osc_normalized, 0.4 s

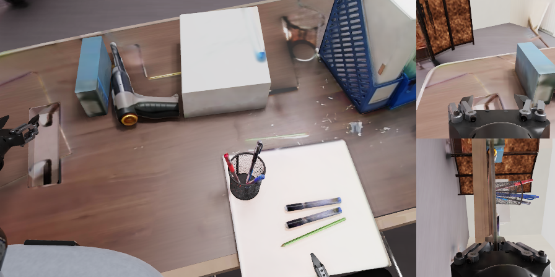R 209 -399 6, 94 33 -1, 1 -1 100, 6. L 502 294 125, 88 4 -47, 5 -100 0, 75. Camera -2 -199 861, 52 4 -85, 3 -100 -3

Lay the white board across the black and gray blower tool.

[0.232, 0.015, 0.398, 0.001, -0.001, -0.006, 1.00, 0.000, 0.000, 0.000, 0.000, 0.000, 0.000, -0.67]
